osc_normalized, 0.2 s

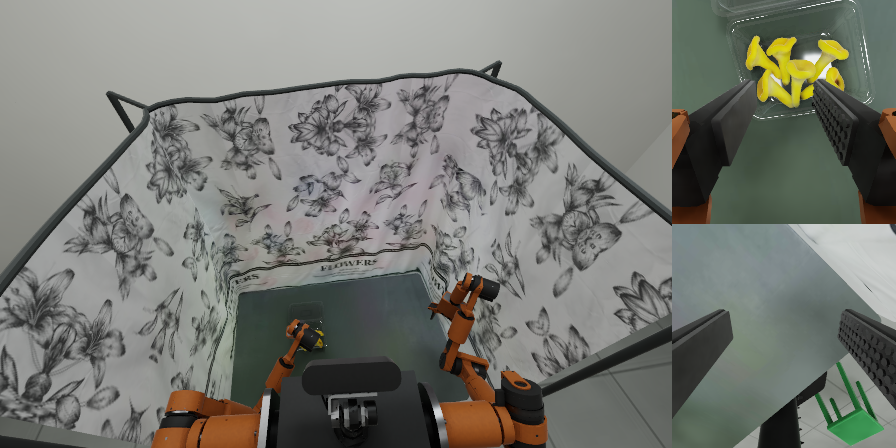R 374 -400 220, -2 1 -100, -71 -71 0, 73. L 392 169 124, 27 3 -96, -9 -99 -6, 42. Camera -83 17 1347, 67 -1 -74, -5 -100 -2

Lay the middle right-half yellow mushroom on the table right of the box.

[0.000, 0.000, 0.000, 0.000, 0.000, 0.000, -1.00, 0.018, -0.105, -0.121, 0.016, -0.028, -0.090, -0.18]
